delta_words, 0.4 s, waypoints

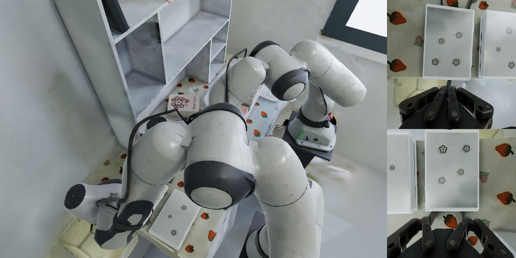R -152 983 459, -9 99 -12, -88 -2 48, 70. L -266 966 265, 17 98 6, 89 -12 -44, 0. Camera 989, 0 80 60, 100 0 0

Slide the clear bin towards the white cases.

R right 2 up 2 away 19 ccw 2 tipleft 1 close 1 L down 9 near 1 cw 1 tipright 1 open 1
